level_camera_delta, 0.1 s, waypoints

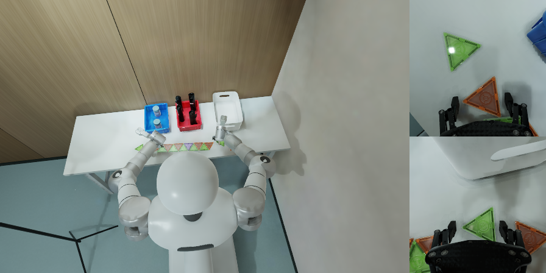R 92 1347 795, 6 92 38, 99 0 -15, 70. L -396 1349 733, -38 90 21, 48 0 88, 71. Camera 1385, -1 85 52, 100 2 0

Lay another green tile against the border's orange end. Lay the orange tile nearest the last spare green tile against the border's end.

R501516498499502500501 L500514498499500500501
